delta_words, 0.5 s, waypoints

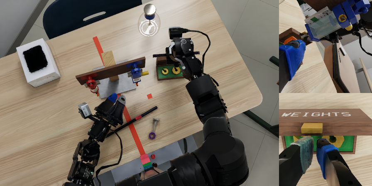R 134 1013 381, -2 98 18, 100 0 8, 2. L -65 888 203, 48 -8 87, 41 -86 -30, 69. Camera 1105, 0 97 23, 100 0 0

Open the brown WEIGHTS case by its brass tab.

R up 9 near 4 tipaway 0 close 1 L right 0 tipaway 0 open 1
